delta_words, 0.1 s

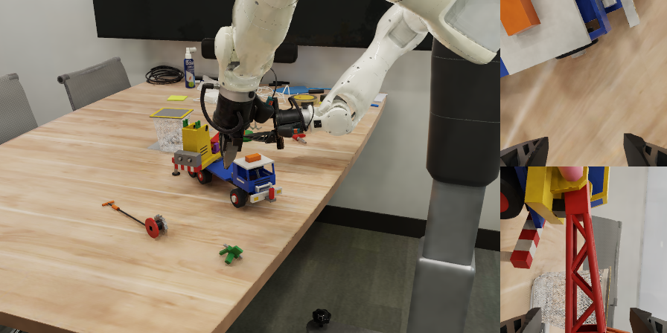R -13 422 1322, -98 15 11, -16 -99 -3, 43. L -61 384 993, -19 96 20, 19 24 -95, 41. Camera 529, 0 38 93, 100 1 0

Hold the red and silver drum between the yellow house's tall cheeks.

R left 4 away 9 tipaway 4 cw 2 tipleft 1 L left 12 down 7 near 13 tipaway 6 ccw 14 tipright 1 close 1
